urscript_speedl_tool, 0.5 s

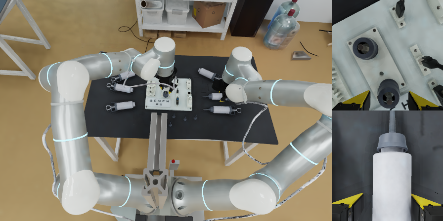R 384 1005 679, -1 100 -2, 4 2 100, 57. L 25 963 696, 1 100 1, 85 0 -53, 48. Camera 1034, 2 87 49, 100 -3 0

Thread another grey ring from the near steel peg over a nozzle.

speedl(in_tool([0.024, 0.063, -0.100, -0.01, 0.00, 0.21]), a=5) # right
rq_move(79) # right
speedl(in_tool([0.001, 0.000, 0.027, 0.00, 0.01, 0.00]), a=5) # left
rq_move(118) # left
